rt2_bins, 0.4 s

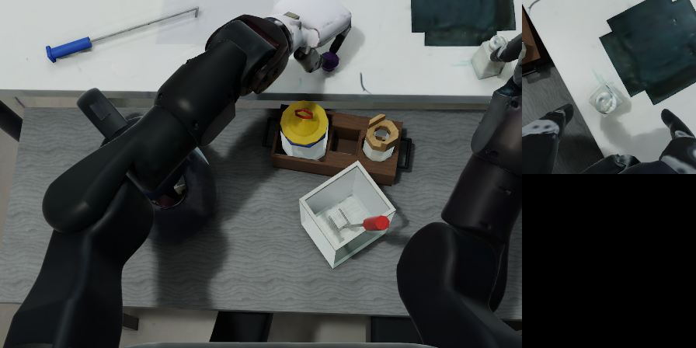R 593 -245 98, 19 30 -93, 88 -47 3, 79, tips -1 85 171, -5 179 178, -10 98 117, -31 99 119, -48 100 120. L 596 -13 32, 0 -1 -100, 74 -67 1, 12, tips -7 115 157, -7 155 165, 8 110 110, 33 113 109, 41 115 111. Camera 148 -3 849, 31 9 -95, 5 -100 -8

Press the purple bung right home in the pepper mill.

0 128 128 128 128 128 128 15 128 128 128 128 128 128 128 128 128 128 128 128 128 128 128 128 127 141 129 128 128 253 128 128 128 128 128 128 128 128 128 128 128 128 128 128 128
